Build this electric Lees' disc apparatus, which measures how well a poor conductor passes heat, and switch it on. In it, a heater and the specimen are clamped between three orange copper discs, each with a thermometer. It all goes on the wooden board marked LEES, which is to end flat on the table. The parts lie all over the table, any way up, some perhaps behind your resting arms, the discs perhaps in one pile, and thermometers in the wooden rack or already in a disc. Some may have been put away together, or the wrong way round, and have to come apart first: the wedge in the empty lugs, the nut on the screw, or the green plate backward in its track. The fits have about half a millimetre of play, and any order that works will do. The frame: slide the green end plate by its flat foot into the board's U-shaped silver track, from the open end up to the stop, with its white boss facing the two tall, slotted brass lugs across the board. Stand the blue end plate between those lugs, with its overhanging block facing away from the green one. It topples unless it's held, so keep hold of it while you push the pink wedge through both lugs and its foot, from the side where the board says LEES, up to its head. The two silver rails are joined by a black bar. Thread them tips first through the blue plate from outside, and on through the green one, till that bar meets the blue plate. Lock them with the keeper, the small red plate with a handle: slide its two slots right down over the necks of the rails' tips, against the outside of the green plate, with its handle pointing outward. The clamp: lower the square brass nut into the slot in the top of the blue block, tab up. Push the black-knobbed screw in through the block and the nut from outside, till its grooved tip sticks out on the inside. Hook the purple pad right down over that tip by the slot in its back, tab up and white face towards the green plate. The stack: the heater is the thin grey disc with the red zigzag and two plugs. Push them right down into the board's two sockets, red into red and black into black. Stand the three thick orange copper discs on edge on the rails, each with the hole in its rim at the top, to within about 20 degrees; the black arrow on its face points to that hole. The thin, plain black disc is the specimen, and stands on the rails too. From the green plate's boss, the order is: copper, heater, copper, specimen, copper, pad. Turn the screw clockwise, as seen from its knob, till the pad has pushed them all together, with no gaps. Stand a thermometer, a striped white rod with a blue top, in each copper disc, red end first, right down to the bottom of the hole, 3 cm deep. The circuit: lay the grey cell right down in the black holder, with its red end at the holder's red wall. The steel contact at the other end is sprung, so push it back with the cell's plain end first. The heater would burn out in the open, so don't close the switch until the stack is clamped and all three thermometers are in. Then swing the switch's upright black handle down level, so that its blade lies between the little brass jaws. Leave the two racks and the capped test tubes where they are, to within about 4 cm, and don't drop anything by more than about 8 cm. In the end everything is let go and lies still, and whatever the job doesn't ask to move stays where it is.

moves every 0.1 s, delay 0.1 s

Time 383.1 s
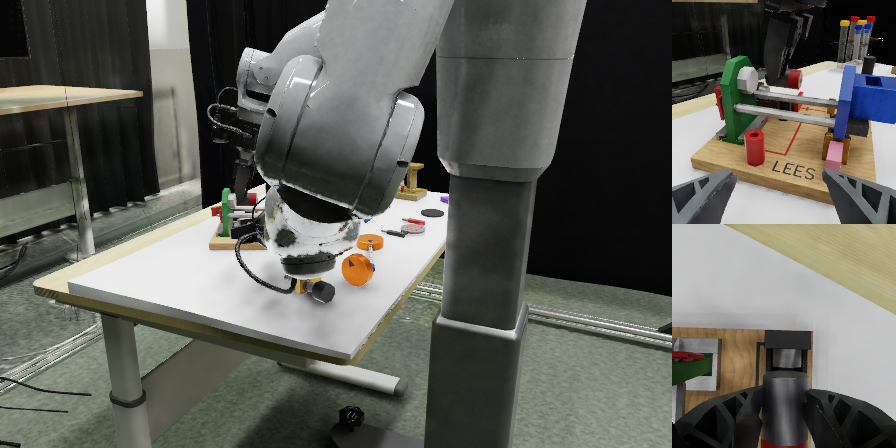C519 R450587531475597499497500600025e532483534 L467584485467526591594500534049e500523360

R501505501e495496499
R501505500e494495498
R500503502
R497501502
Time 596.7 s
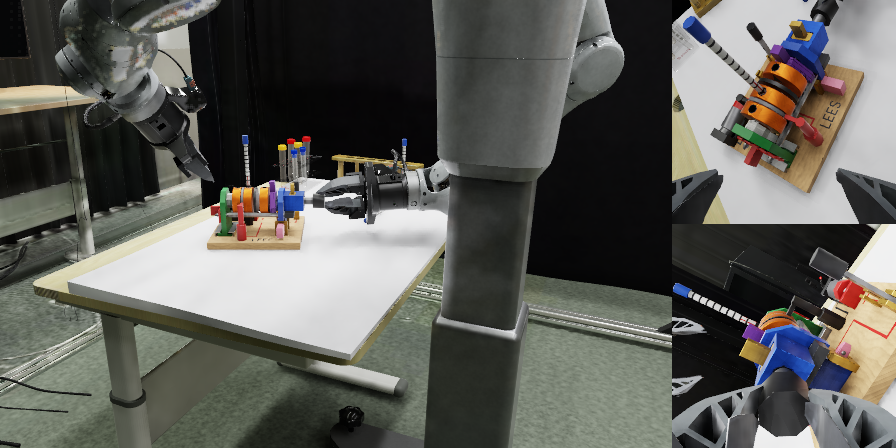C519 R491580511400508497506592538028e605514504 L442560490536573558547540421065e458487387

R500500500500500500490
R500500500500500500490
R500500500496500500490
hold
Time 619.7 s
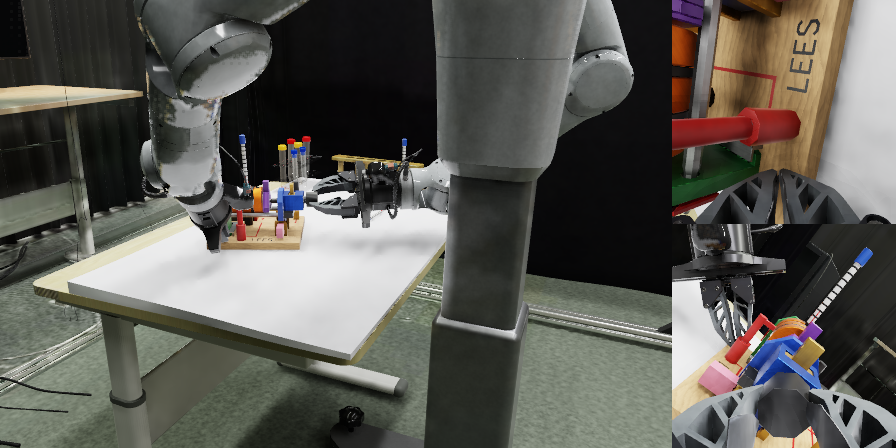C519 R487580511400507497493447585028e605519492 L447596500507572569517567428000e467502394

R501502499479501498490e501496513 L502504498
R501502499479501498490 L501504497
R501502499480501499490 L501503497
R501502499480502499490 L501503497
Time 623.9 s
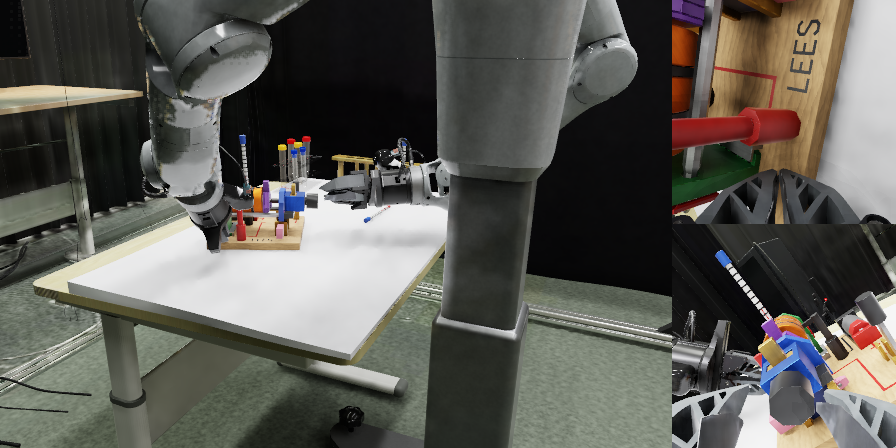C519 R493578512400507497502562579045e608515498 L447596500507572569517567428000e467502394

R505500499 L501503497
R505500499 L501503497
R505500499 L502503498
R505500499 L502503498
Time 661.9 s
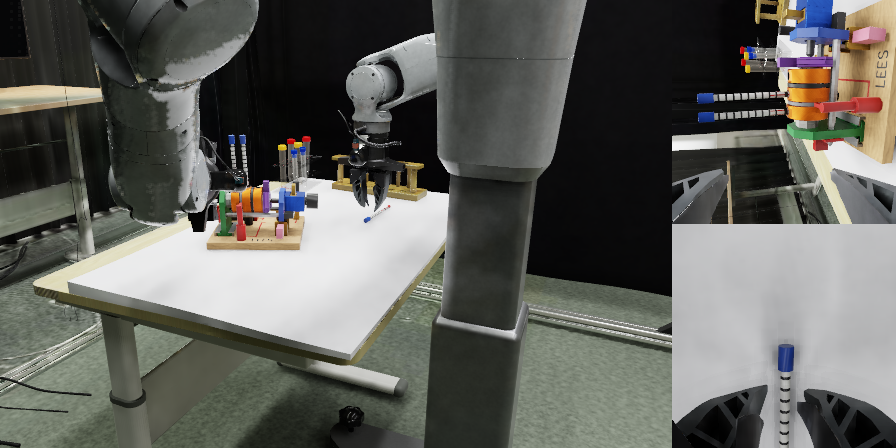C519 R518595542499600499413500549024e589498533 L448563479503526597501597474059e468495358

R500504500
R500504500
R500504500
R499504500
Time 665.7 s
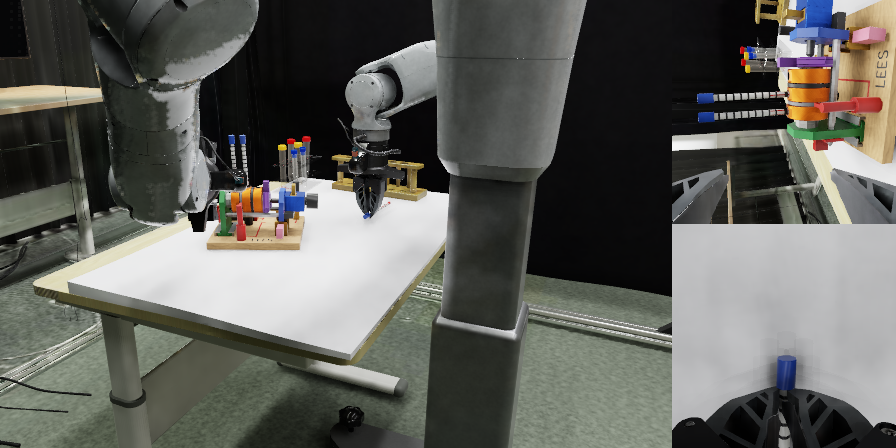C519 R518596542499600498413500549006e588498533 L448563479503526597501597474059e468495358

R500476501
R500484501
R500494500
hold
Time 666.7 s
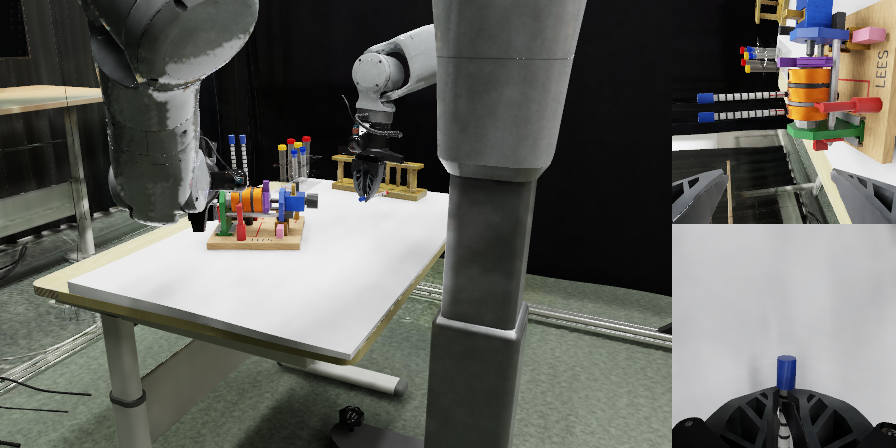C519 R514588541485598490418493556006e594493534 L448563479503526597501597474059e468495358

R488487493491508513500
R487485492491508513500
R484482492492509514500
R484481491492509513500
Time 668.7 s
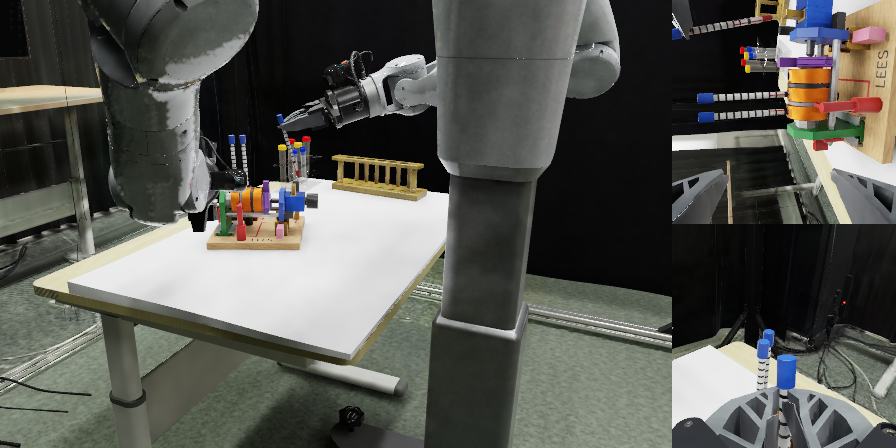C519 R470545518404522485483494598006e605515501 L448563479503526597501597474059e468495358

R485491492492507511500
R491496495495504507500
R493497498497503505500
R494498497497503504500
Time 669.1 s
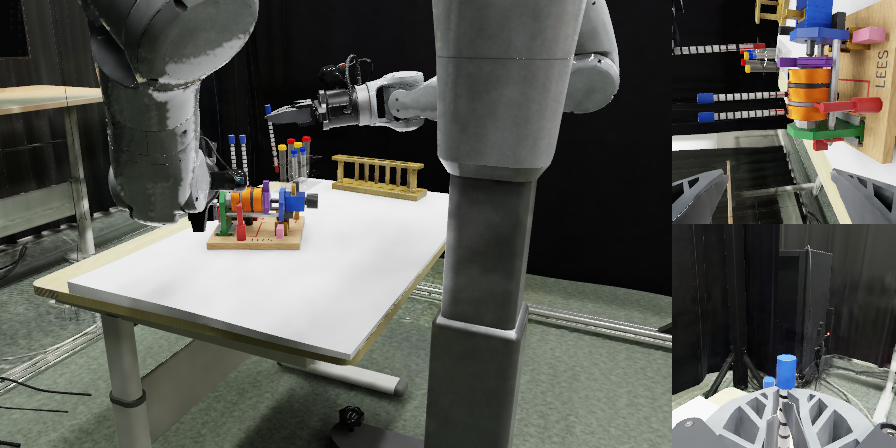C519 R466542516401509491491500600006e602520494 L448563479503526597501597474059e468495358

R494498497497503504500
R495498498497503504500
R496499498498502503500
R496500498
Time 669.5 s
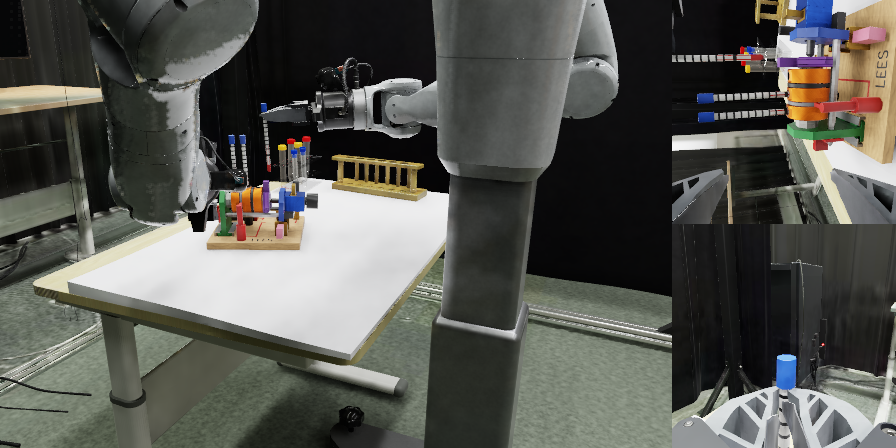C519 R464542515400504494494503600006e601522491 L448563479503526597501597474059e468495358

R496501498
R496501499
R496501499499501501500
R496501498
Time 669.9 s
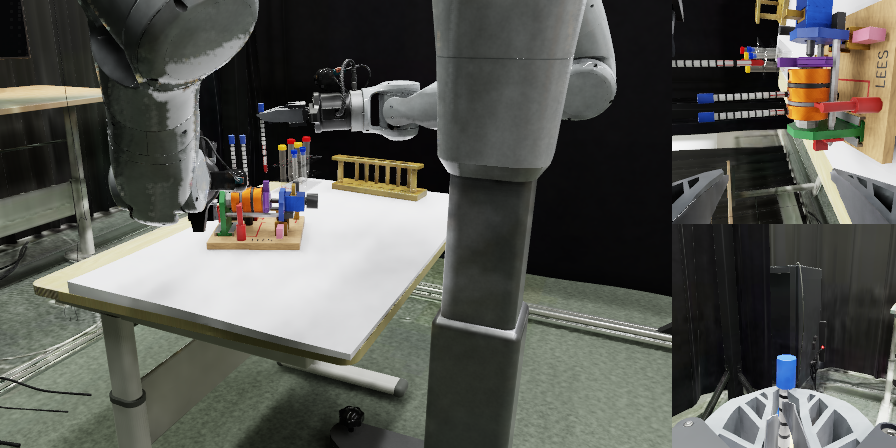C519 R463542514400503494494504600006e600522490 L448563479503526597501597474059e468495358

R496501497
R496500498
R496500499
R496501499499501501500
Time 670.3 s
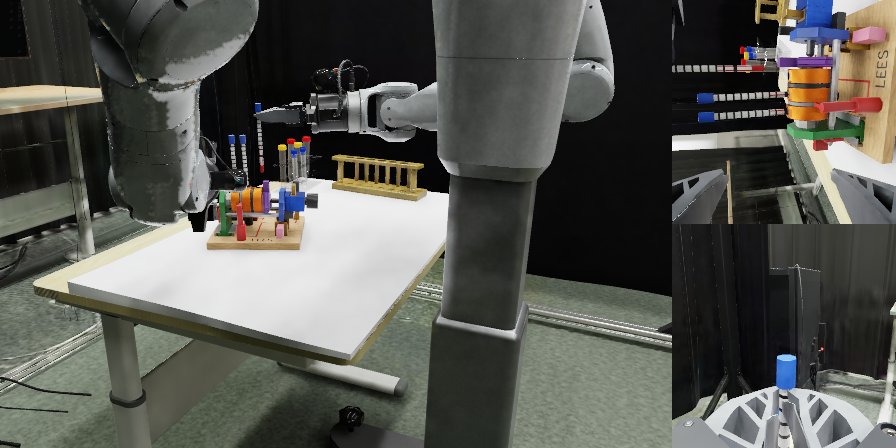C519 R462542514400503494495504600006e599523490 L448563479503526597501597474059e468495358

R496501498
R496501498
R497501499
hold
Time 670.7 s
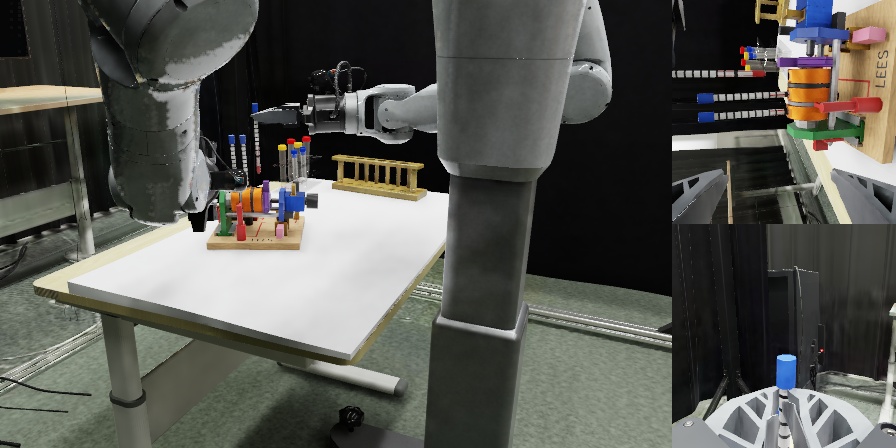C519 R460542513400502495495505600006e598524489 L448563479503526597501597474059e468495358

hold
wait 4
R500501500 L505501503499496499500
R500503500 L509501507497491499500
R500503500 L513500508497492498500
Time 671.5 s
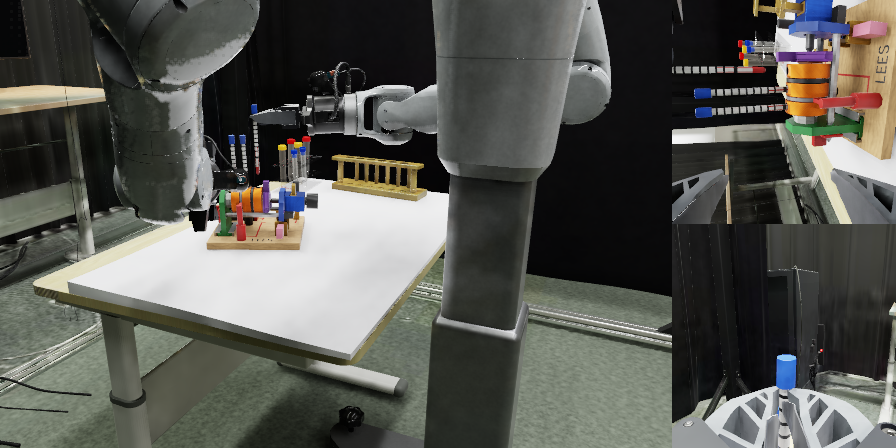C519 R460542513400502495496505600006e597524489 L449563480496528596503596472059e469496357

R500503500 L514498508498492498500
R500503500 L511499508498490499500
R500503500 L514499509498491498500
L510499506499495498500
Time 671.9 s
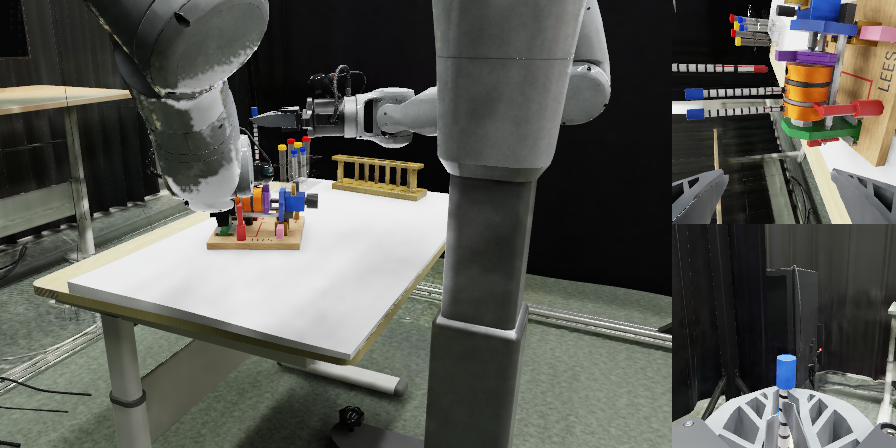C519 R460544513400502496496505600006e597524489 L452563483484532593509595469059e470497356

R500501499 L510499506499496499500
R500502499 L508500506498493499500
R500503499 L512499508498493498500
R500502499 L511499507498494498500
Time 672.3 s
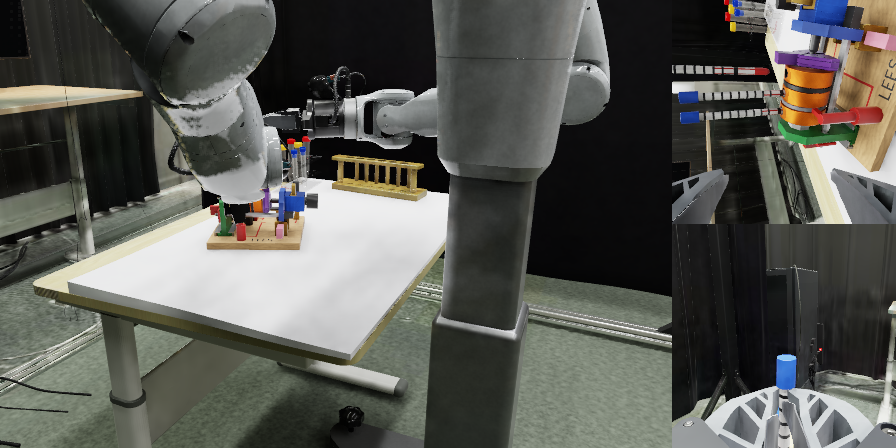C519 R460545513400502496496505600006e597524489 L456564485475535590513593467059e471500357

R500501499 L507499505499496499500
R500501499 L507499505500497499500
R500502499 L506500505499496499500
L508500505499496499500
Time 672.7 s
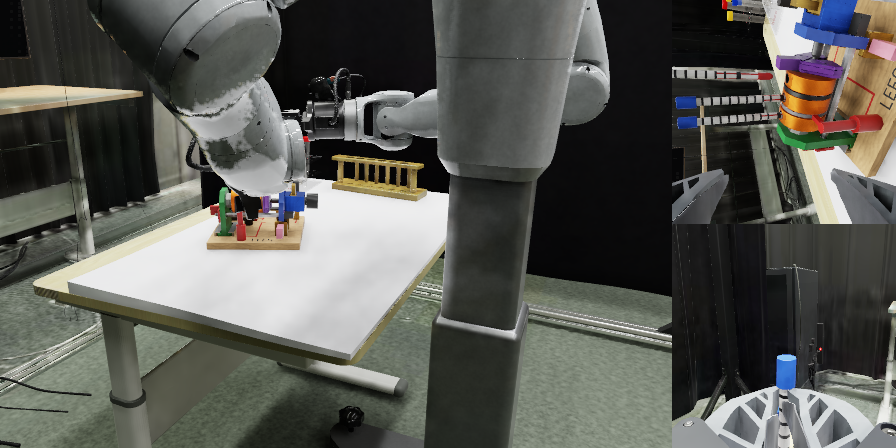C519 R460545513400502496496505600006e597524489 L457564486471537588516593466059e472501359

R500501500 L507499505499496499500
R500501500 L506500504499496499500
L506499505499497499500
R500501499 L506499504499497499500
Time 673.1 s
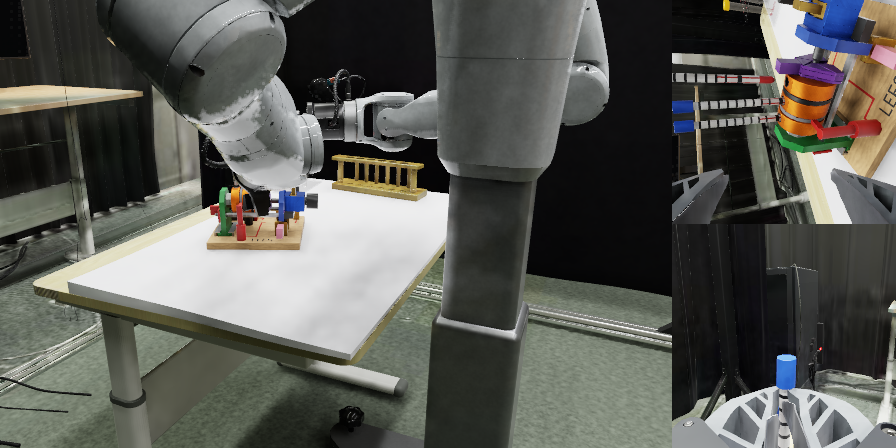C519 R460545513400502496496505600006e597524489 L459564487466539586518592466059e473503361

L505499504
R500501499 L505500503500498499500
R500501500 L504500503499497499500
R500502500 L505500503499497499500
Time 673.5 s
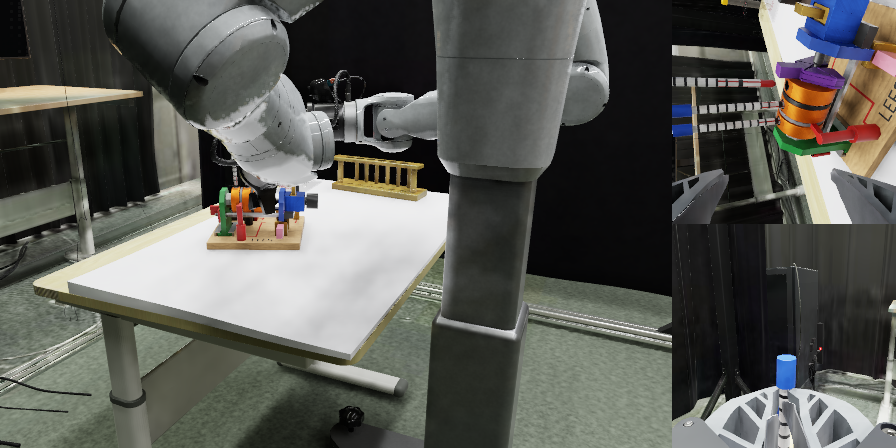C519 R460546513400502496496505600006e597524489 L460564488463540584520592465059e473505362

L505499504500497499500
R500501499 L505500503499497499500
R500501499 L506499504499497499500
L505499504500497500500
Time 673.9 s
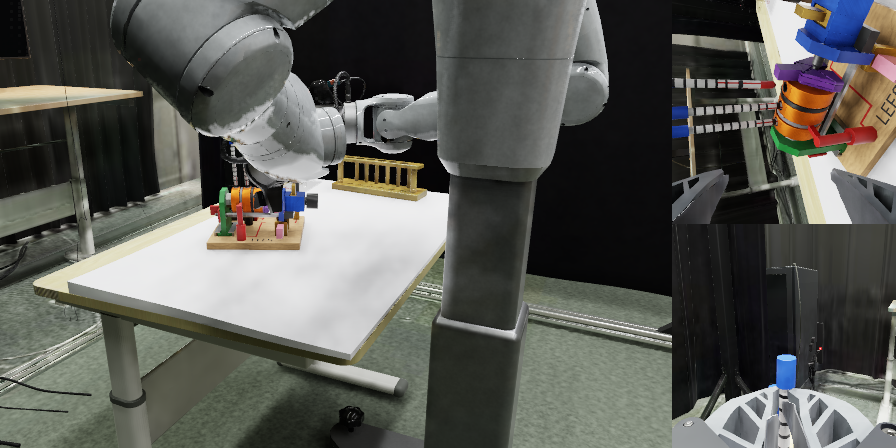C519 R460546513400502496496505600006e596524489 L461564489459541581522591465059e474506364

R500501499 L505500503
L503500502
hold
hold
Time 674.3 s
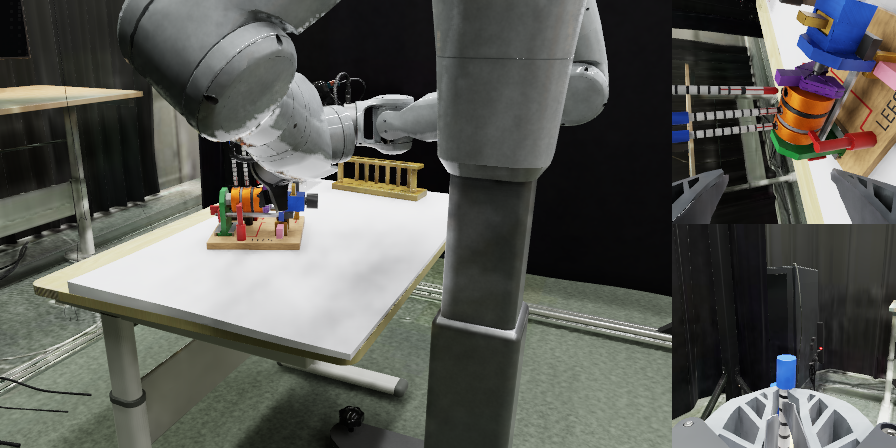C519 R460547513400502495496505600006e596524489 L463564490458541581523591466059e474507365

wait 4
R500501500
R499503500
R499504499
R500504499499500500500
R500504499
R500503500
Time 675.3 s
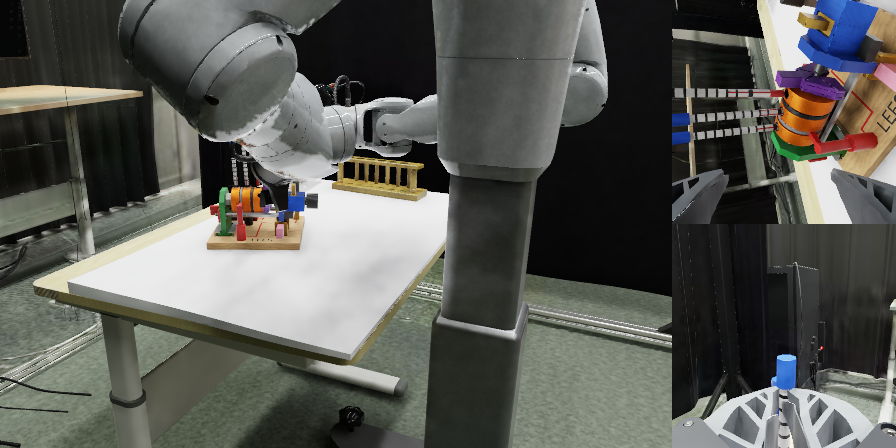C519 R460548513400502495496506600006e596525489 L463564490458541581523591466059e474507365

R500503500
R500503500
R500504500
R500503500
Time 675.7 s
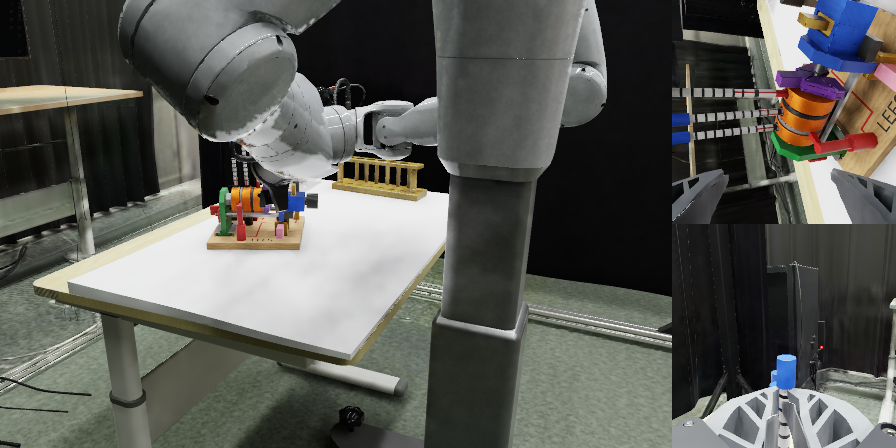C519 R460550513400502495496506600006e596525488 L463564490458541581523591466059e474507365

R500503500
R500503500
R500504500
R500504499
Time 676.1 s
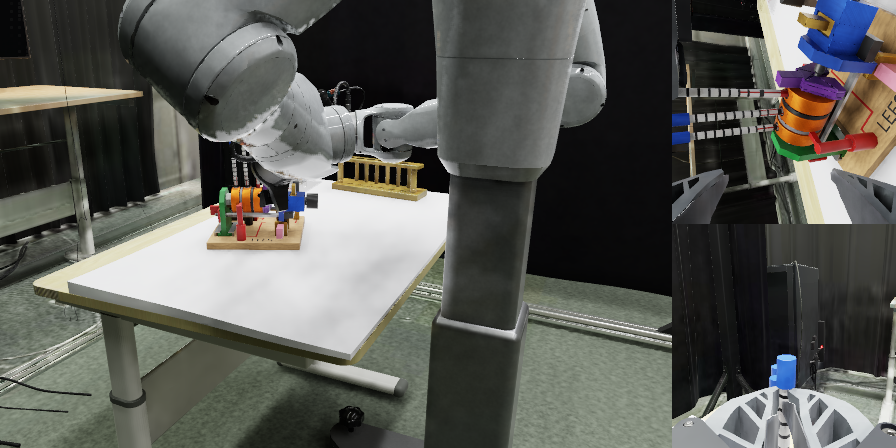C519 R460551513400502495495506600006e595525488 L463564490458541581523591466059e474507365

R500503499
R500503500
R500504500
R500505500
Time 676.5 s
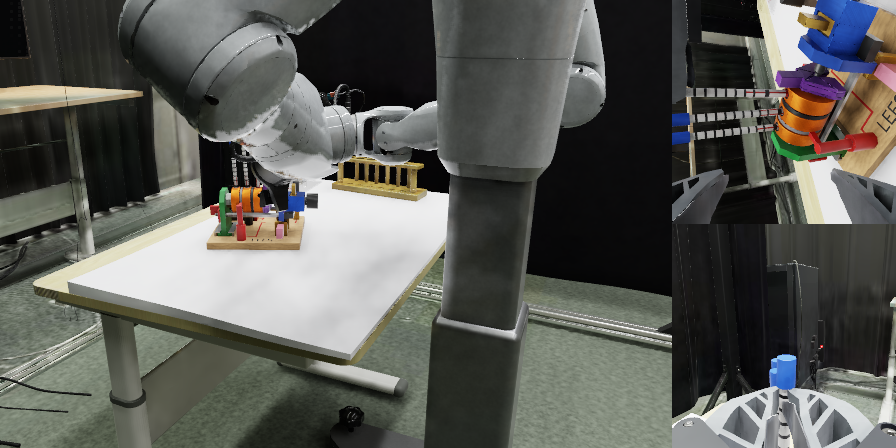C519 R460552513400502495496506600006e595525488 L463564490458541581523591466059e474507365

R500504499
R500505499
R500505500
R500506500
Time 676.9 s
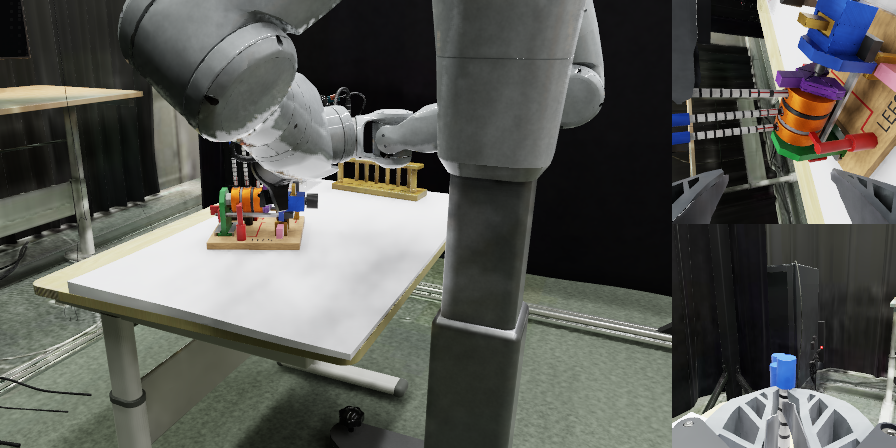C519 R460553512400501495495506600006e594525488 L463564490458541581523591466059e474507365

R500507500
R500507500
R501507499
R501507499
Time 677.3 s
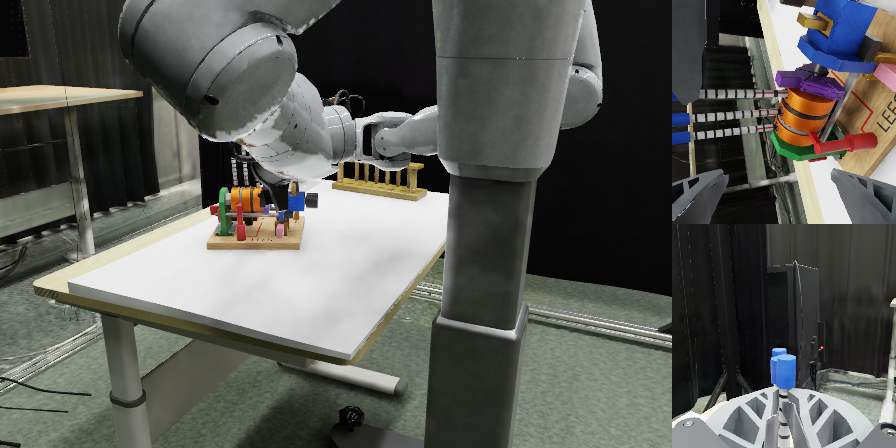C519 R460554512400501495495506600006e594526488 L463564490458541581523591466059e474507365

R501507499
R501508500
R501508500
R501506500
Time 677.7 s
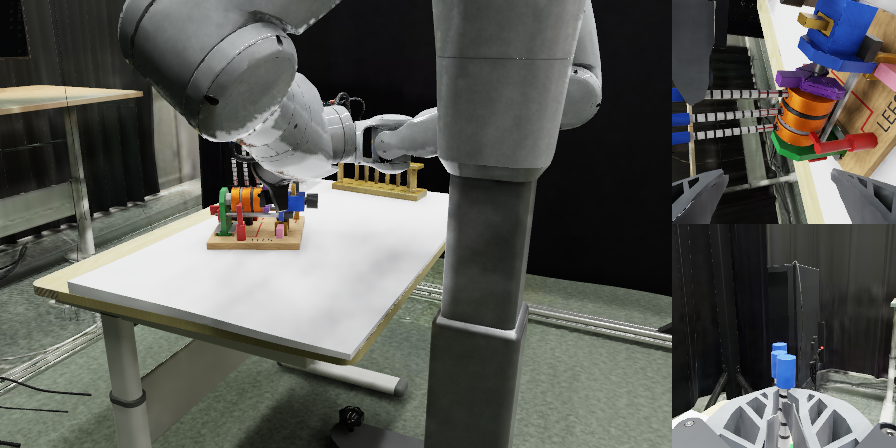C519 R460555512400501495495506600006e593526488 L463564490458541581523591466059e474507365

R501505500
R501504500
R501504500
R501504500
R501504500
R501504500
R501504500
R501503500
R501502500
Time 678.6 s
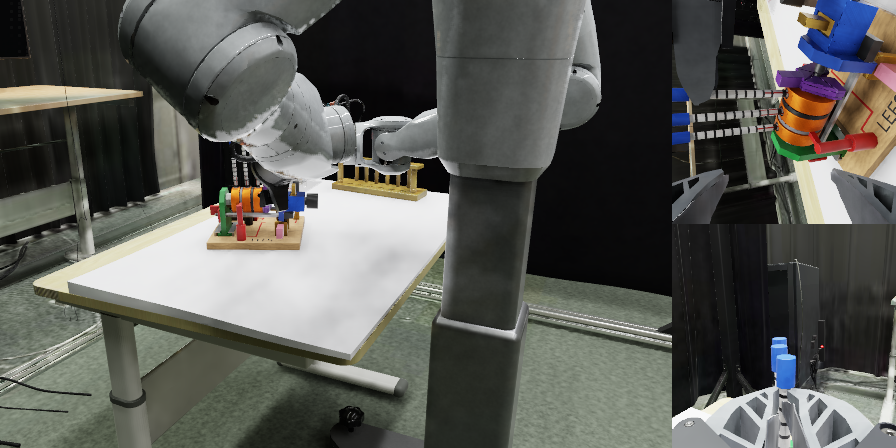C519 R460556512400501495495506600006e593526488 L463564490458541581523591466059e474507365

R501502500
R500501500
R499501499
R500501499500500500515
R500501499500500500515
R500499500500500500510
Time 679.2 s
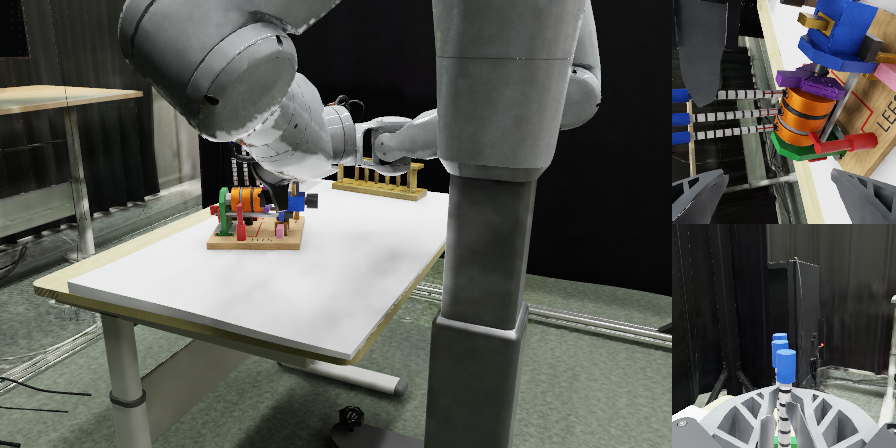C519 R460557512400502495495506600019e593526488 L463564490458541581523591466059e474507365

R499496500
R499495500
R499494500
R499494501
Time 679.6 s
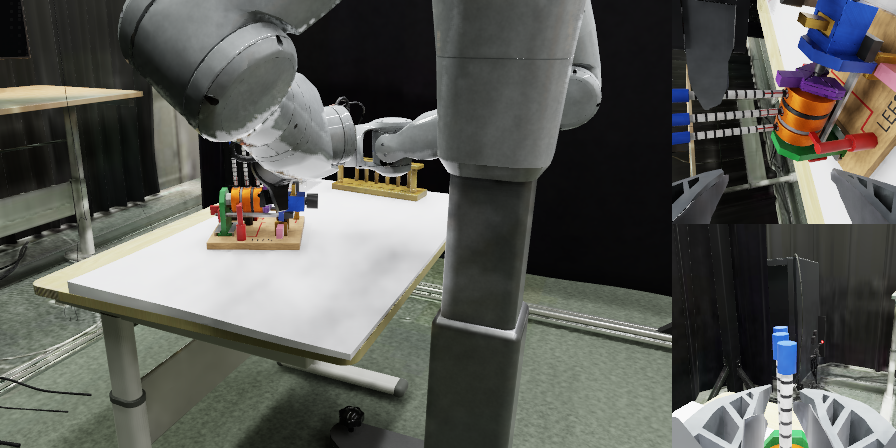C519 R460557512400502495495506600019e594526488 L463564490458541581523591466059e474507365

R503496501
R507497501
R512497502
R514496502
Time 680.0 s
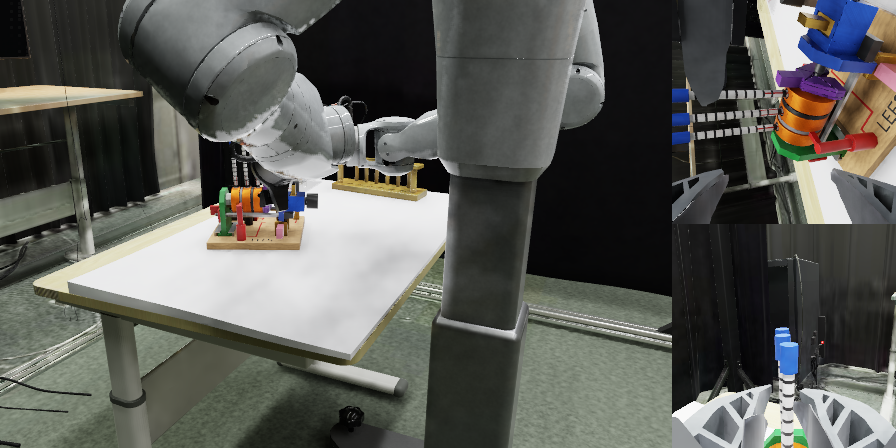C519 R463557512400502495495506600019e595525487 L463564490458541581523591466059e474507365

R510497502
R510497501
R512496501
R515496502
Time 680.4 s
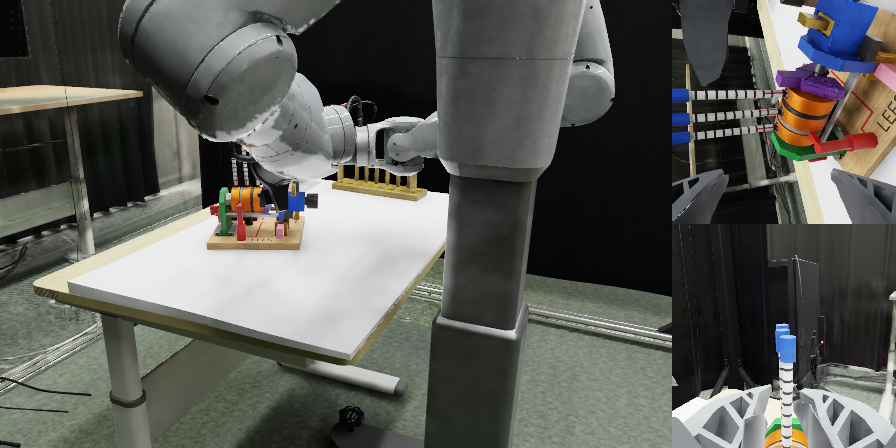C519 R467557512400502495495506600019e599524487 L463564490458541581523591466059e474507365

R510496502
R504479501
R500461501
R500451502501500502531
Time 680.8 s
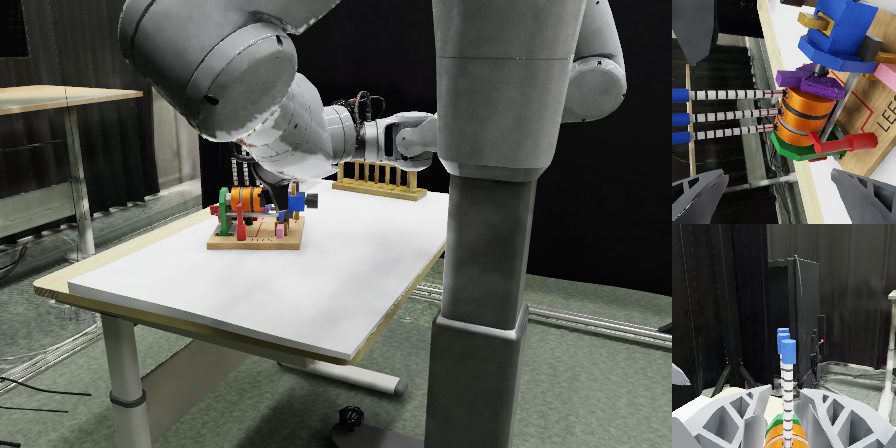C519 R470548512400503495495507600025e603521487 L463564490458541581523591466059e474507365

R501452501501500502531
R500469500501500502519
R500486500
R500497501
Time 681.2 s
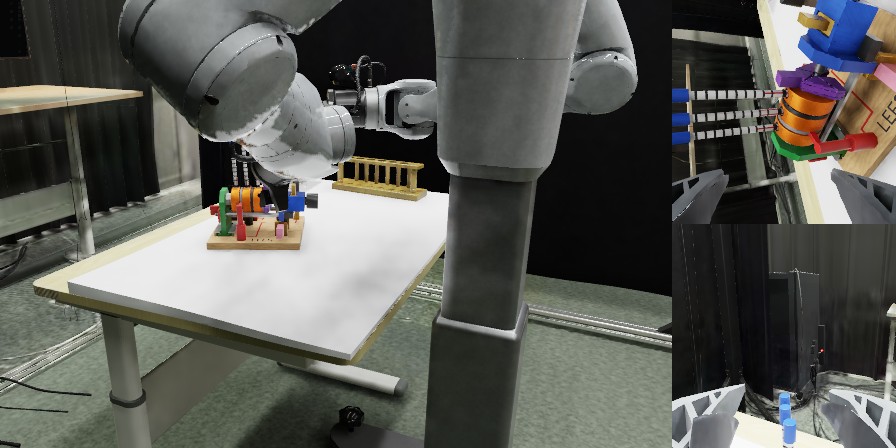C519 R470539512400502495495506600050e606519487 L463564490458541581523591466059e474507365

R500497501
R500497501
R500497501
R500497501
R499497501
R499498500
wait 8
R502503502501496492500
R504507504502493485500
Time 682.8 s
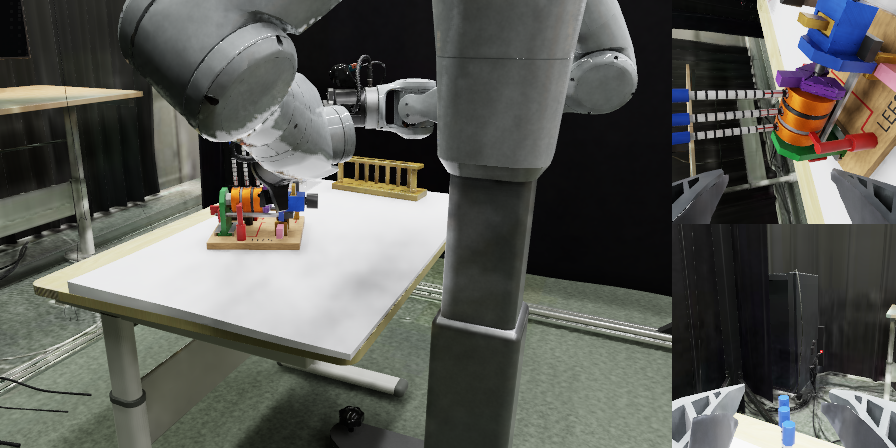C519 R470540512400506493494506600050e607518490 L463564490458541581523591466059e474507365

R506507507504492484500
R507510507504492485500
R505506506503495490500
R505506506503495491500
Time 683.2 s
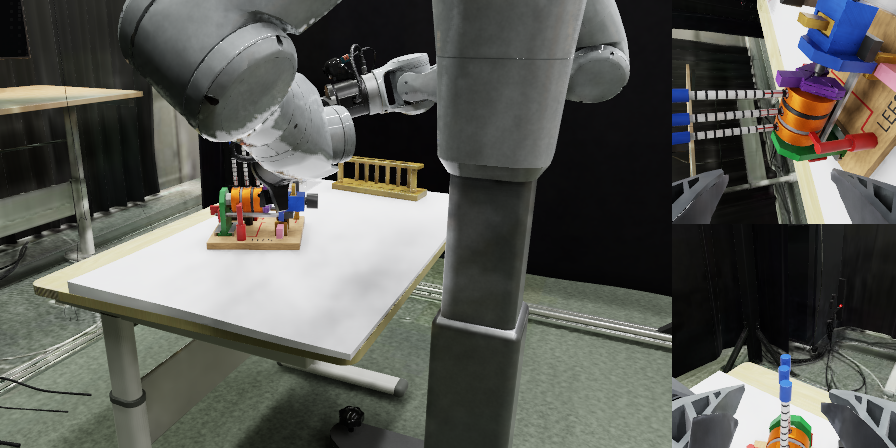C519 R473544515405528484484504599050e607514500 L463564490458541581523591466059e474507365

R507510505502494489500
R507510509503495489500
R507511509503495489500
R507512508502495489500
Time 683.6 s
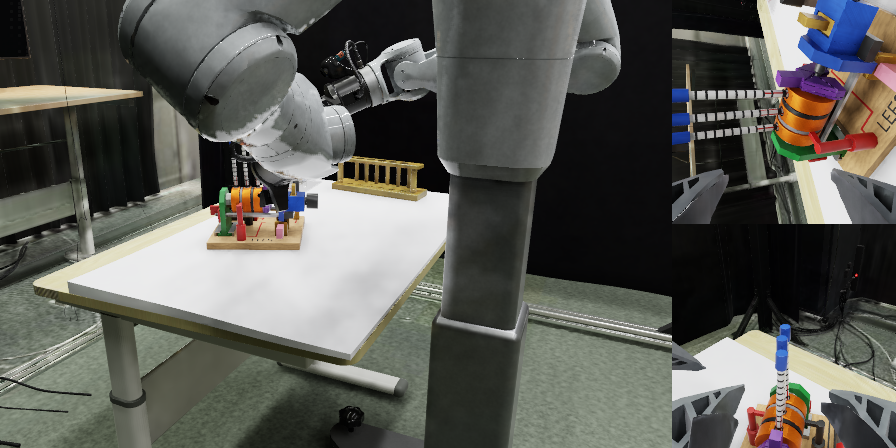C519 R475548517412541478478504597050e607512507 L463564490458541581523591466059e474507365

R507511509502495490500
R506509507502496492500
R506510506502496492500
R507512506501496491500
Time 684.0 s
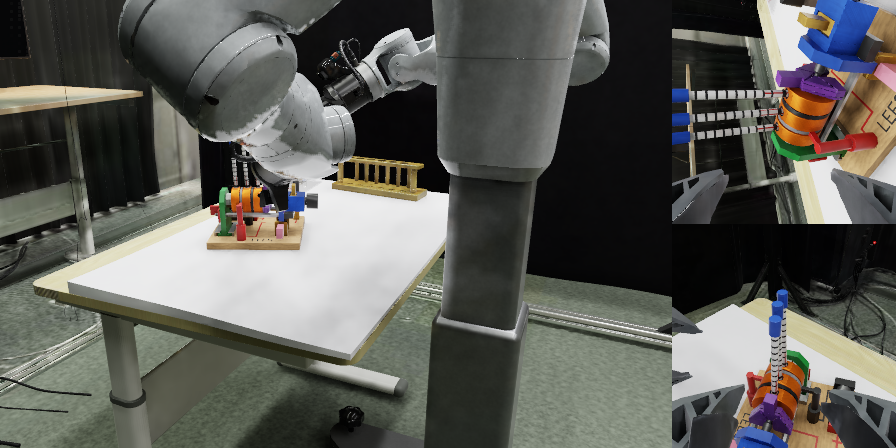C519 R478551519419552474472504596050e605508514 L463564490458541581523591466059e474507365

R507513508502496490500
R506511507502496491500
R505511506502496492500
R506513507501496491500
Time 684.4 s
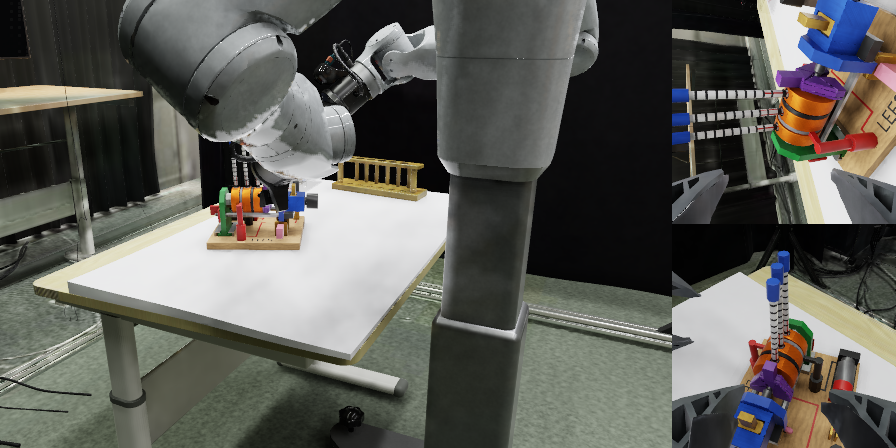C519 R480557522429564471467506594050e601505521 L463564490458541581523591466059e474507365

R507513508501495490500
R506511508502496491500
R505512508502496491500
R505513507502496491500
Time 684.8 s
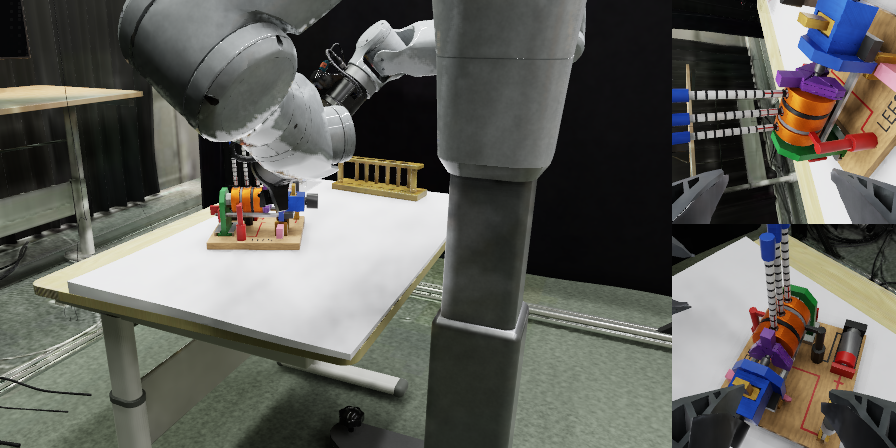C519 R483561524438572468462509592050e597503526 L463564490458541581523591466059e474507365

R505513509503496490500
R504511507502496491500
R503511507502496491500
R503513507502496491500
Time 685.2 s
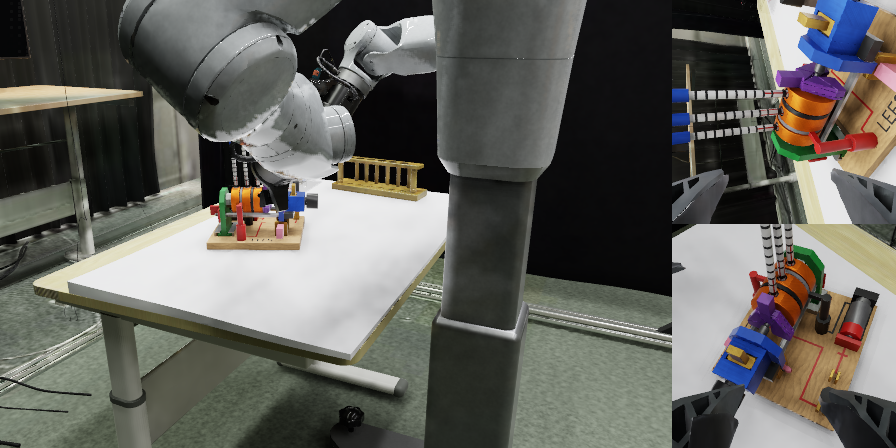C519 R485566527450580467458511590050e591501530 L463564490458541581523591466059e474507365

R502512507501496491500
R502510506501496492500
R501509506502497493500
R500509505502497494500
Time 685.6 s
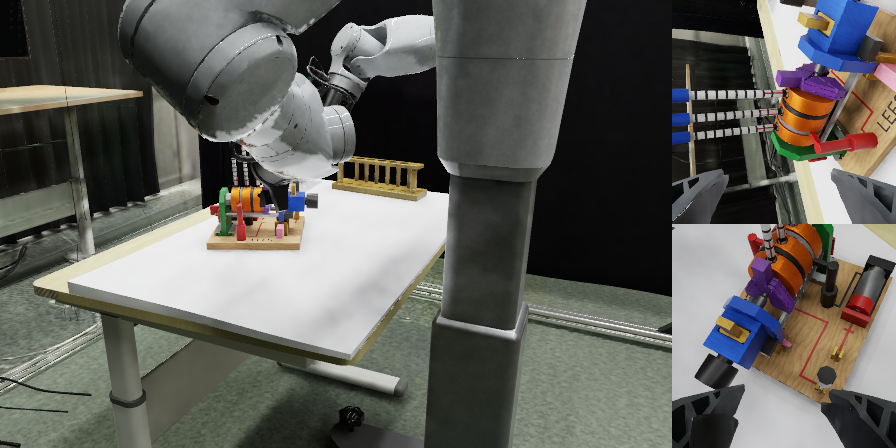C519 R486571529463587467454514588050e584500533 L463564490458541581523591466059e474507365

R500508504501498494500
R500507503500498495500
R499507503500498495500
R500507503501498496500
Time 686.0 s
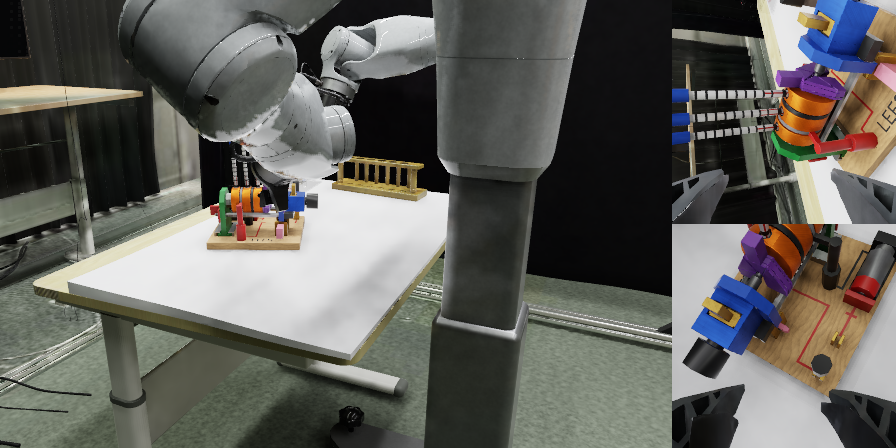C519 R486573530469589466452516586050e580500534 L463564490458541581523591466059e474507365

R499505502501499496500
R500505501
R499504501
R500505501
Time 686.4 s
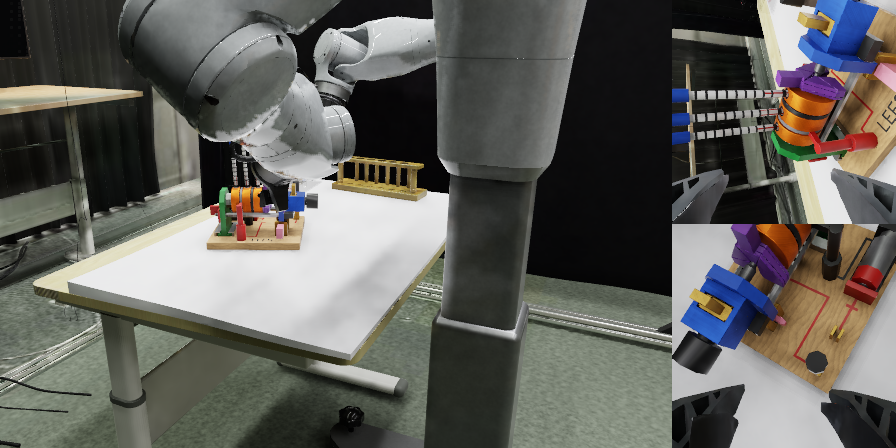C519 R485575531473590467452517586050e577500535 L463564490458541581523591466059e474507365

R499505501
R499505501
R499504501
R500504500
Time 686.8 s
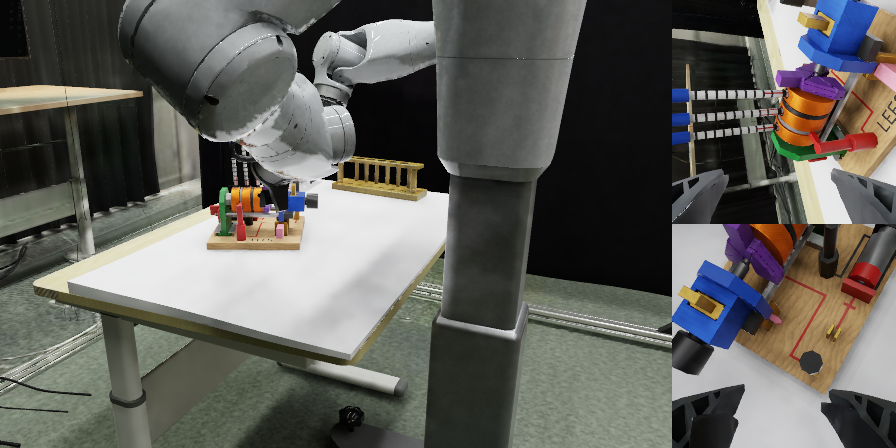C519 R485577531473590467452517586050e576501534 L463564490458541581523591466059e474507365

R500505500
R500505501
R499505501
R499505501
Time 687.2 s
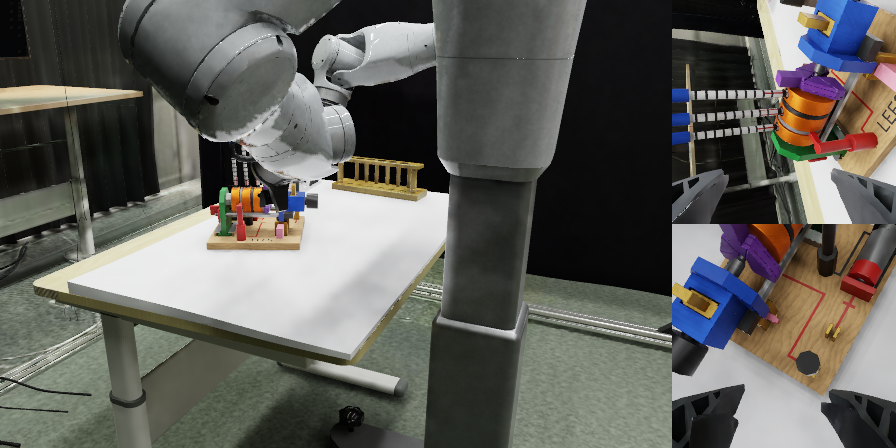C519 R484578532473590467452517586050e575502534 L463564490458541581523591466059e474507365

R500504500
R501503500
hold
hold
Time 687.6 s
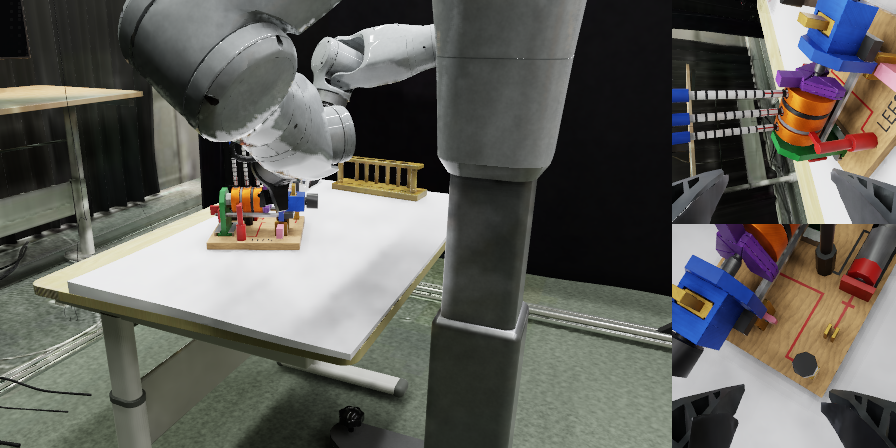C519 R484579532473590467452517586050e575502534 L463564490458541581523591466059e474507365

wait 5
R499500500500499499460
R499500500500499499460
R497499500500500500464
R498499500500500500483
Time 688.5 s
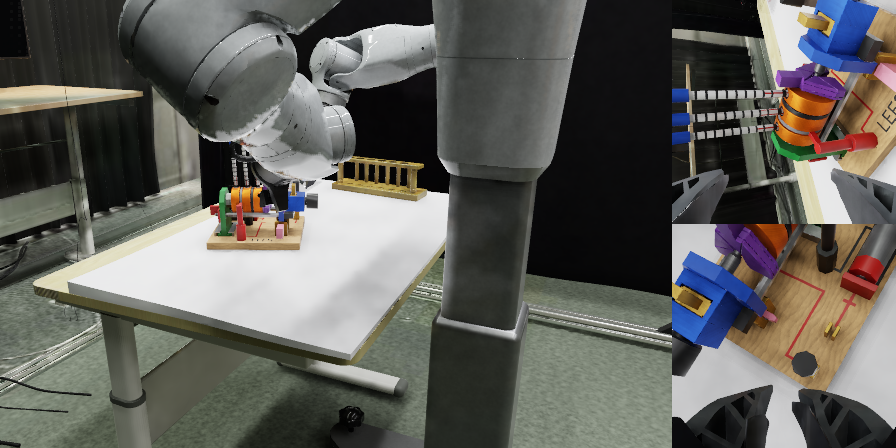C519 R484579532474591467452518586003e573502534 L463564490458541581523591466059e474507365

R494500500
R490499500
R486498499
R484497500
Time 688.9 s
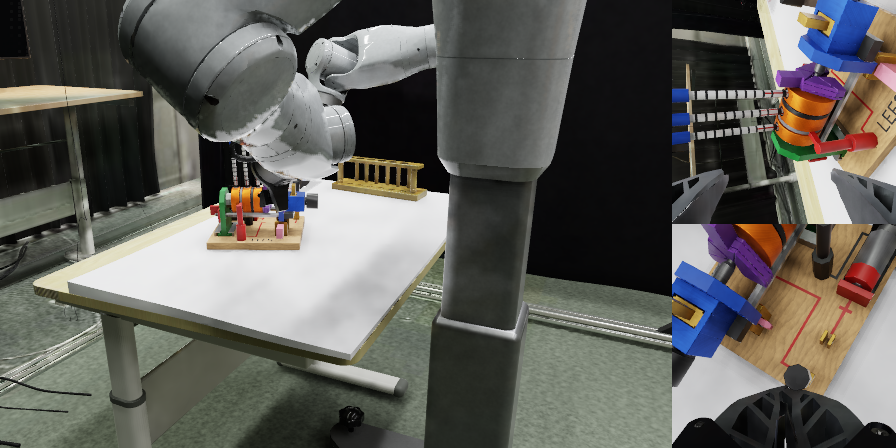C519 R481579532474591467452517586000e571503533 L463564490458541581523591466059e474507365

R489498500
R489499500
R488500500
R487500500
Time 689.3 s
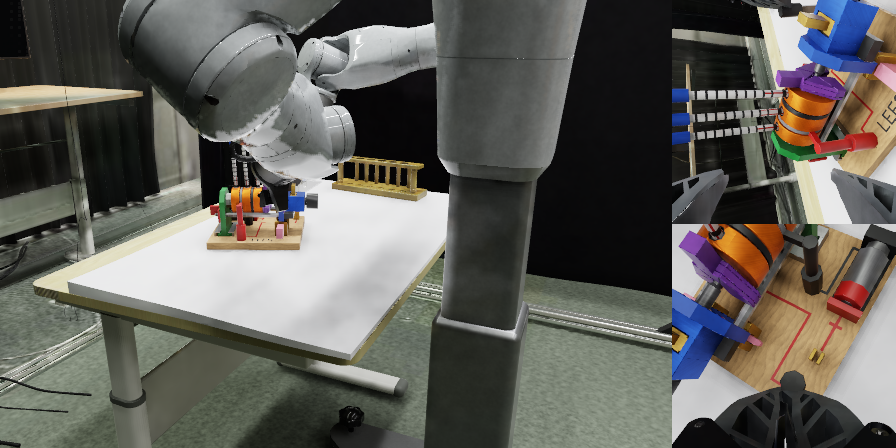C519 R476580532474591467452518586000e566504533 L463564490458541581523591466059e474507365

R488501500
R489501500
R489502499
R492501499
